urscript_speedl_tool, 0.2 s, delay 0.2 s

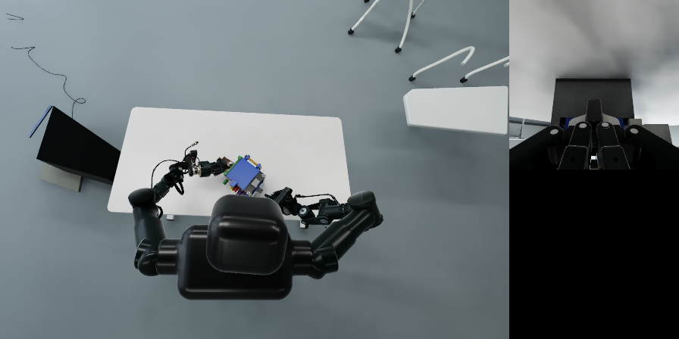R 74 1216 263, -55 71 45, -63 0 -78, 3. L -101 1186 408, 90 38 24, 32 -92 23, 0. Camera 1283, 1 95 31, 100 -1 0

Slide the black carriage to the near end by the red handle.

speedl(in_tool([0.000, 0.000, 0.000, 0.00, 0.00, 0.00]), a=5) # right
rq_move(246) # right
speedl(in_tool([0.011, 0.012, -0.081, 0.00, 0.00, 0.00]), a=5) # left
rq_move(255) # left
